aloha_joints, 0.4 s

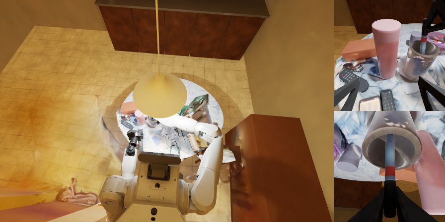R joints -71 -21 95 87 74 37 40, 621 131 217, 42 30 -86, -61 79 -1, 17. L joints -30 3 3 -125 4 26 1, 455 246 211, 94 -1 -34, -1 -100 0, 89. Camera 59 -26 1480, 43 2 -90, 8 -100 2
[-0.521, 0.061, 0.060, -2.188, 0.074, 0.450, 0.019, 0.99, -1.238, -0.362, 1.661, 1.527, 1.294, 0.643, 0.703, 0.19]

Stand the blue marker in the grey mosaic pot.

[-0.521, 0.061, 0.060, -2.188, 0.074, 0.450, 0.019, 0.99, -1.151, -0.355, 1.640, 1.487, 1.389, 0.627, 0.668, 0.02]
